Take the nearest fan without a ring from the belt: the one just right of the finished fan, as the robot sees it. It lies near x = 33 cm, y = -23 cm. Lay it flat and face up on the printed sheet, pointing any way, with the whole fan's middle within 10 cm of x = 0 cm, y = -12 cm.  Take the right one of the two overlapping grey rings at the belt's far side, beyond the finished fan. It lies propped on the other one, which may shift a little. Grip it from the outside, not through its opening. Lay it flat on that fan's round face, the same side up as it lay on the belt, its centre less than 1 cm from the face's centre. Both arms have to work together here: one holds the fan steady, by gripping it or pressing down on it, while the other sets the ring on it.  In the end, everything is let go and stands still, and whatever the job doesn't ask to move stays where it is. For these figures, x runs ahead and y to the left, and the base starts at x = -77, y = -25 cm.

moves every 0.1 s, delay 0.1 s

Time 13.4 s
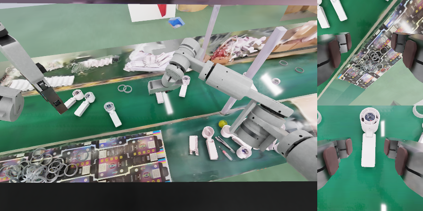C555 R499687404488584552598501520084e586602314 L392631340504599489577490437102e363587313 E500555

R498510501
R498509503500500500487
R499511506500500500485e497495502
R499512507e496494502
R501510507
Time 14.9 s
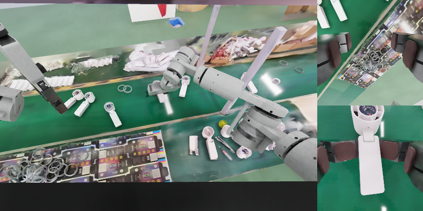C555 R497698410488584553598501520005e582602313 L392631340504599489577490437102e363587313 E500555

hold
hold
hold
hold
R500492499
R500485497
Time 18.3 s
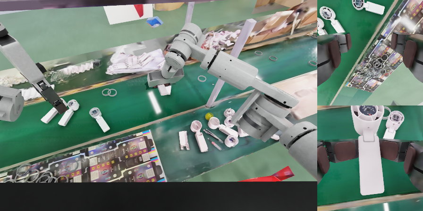C555 R499675406489584553598501520006e586594317 L392631340504599489577490437102e363587313 E500555

B497501477
B497501477
B497501477
B497501477
B497500477
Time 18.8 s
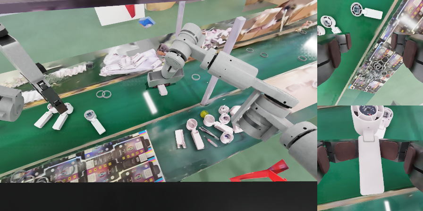C555 R499675406489584553598501520006e586594317 L392631340504599489577490437102e363587313 E500555

B497500477
B497500477
B497501477
B497501477
B497501477
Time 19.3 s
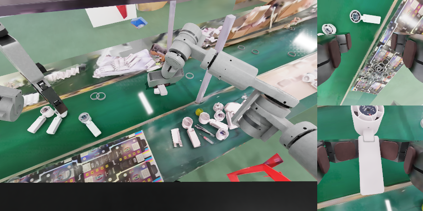C555 R499675406489584553598501520006e586594317 L392631340504599489577490437102e363587313 E500555

B497501482
B498500488
B498500492
hold
hold
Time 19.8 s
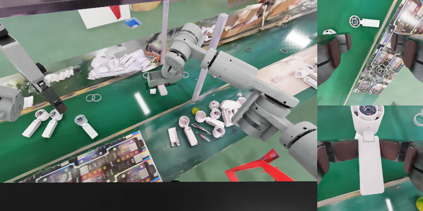C555 R499675406489584553598501520006e586594317 L392631340504599489577490437102e363587313 E500555

hold
hold
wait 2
R491503491500498499495e497501499
R469512465500491498495e492508494
R443522431501483498495e489518489
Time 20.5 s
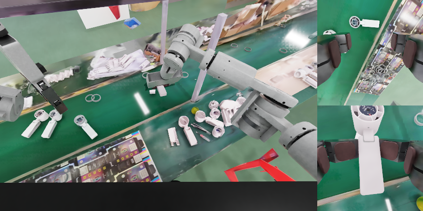C555 R495676403488584553597500523006e584595316 L392631340504599489577490437102e363587313 E500555

R426529398501476499495e485524484
R423532372500472499495e482526481
R430530357499471500495e480526478
R444524359497473501495e481523479
R463516381497479501495e484517482
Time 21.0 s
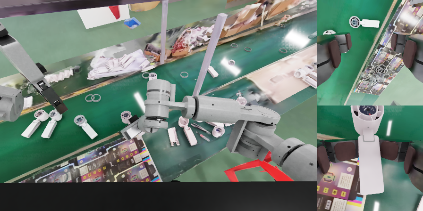C555 R460691339466584541576499565006e577607308 L392631340504599489577490437102e363587313 E500555

R480508425498487501495e490510488
R493502471499495500495e496504495
R500500496
hold
hold
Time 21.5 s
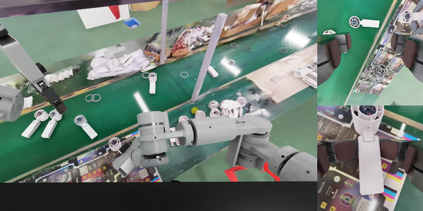C555 R453695312460585533565501576006e573612303 L392631340504599489577490437102e363587313 E500555

hold
R500505500
R500511500
R500510500
R500508499
R501505500
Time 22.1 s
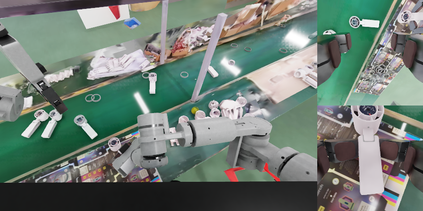C555 R452697312459585533565501576006e573612302 L392631340504599489577490437102e363587313 E500555

R501502500
R504492497500500500518
R507484493500500500518
R506486493500500501536
R505490495500500501523
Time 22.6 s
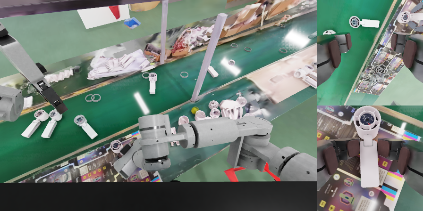C555 R454695310459585534564501576033e574613303 L392631340504599489577490437102e363587313 E500555

R504496497500500500506
R502500499
R502502499
R502502499
R501501499
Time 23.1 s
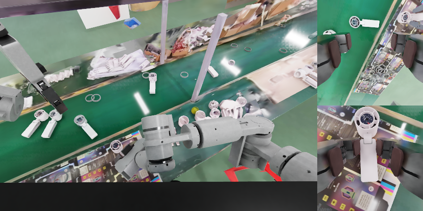C555 R456693310459585534565501576046e575612303 L392631340504599489577490437102e363587313 E500555

R501501498
R501502498
R502502499
R502501499
R501501499
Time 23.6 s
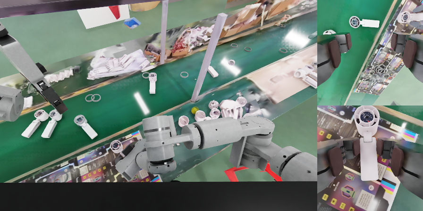C555 R456694309459585534565501576047e576613303 L392631340504599489577490437102e363587313 E500555

R501502499
R502502498
R502501498
R501500499500500500493
R500500500500500500493
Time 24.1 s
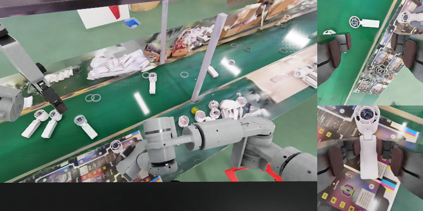C555 R457694308459585533565501576043e576613303 L392631340504599489577490437102e363587313 E500555

R500500500500500500507
hold
hold
hold
hold
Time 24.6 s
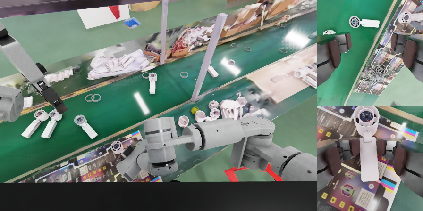C555 R457694308459585534565501576037e576613303 L392631340504599489577490437102e363588313 E500555

hold
L502501501e500500500
L506504505500502499500e501501500
L511508509500504497500e503502501
L516513513500506497500e504503501
L519517518500508497500e505503501
L521522523500509496500e507504501
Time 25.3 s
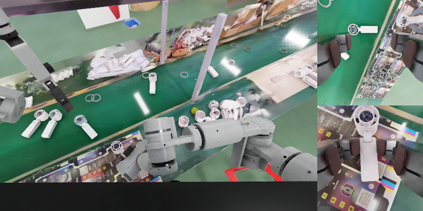C555 R457694308459585534565501576037e576613303 L397635346508599490571487431102e364589313 E500555

L520527528501510496500e507506501
L518530531503511498500e508507501
L516534534504512499500e509507501
L512538537504513500500e509507501
L506540539505514501500e509507501
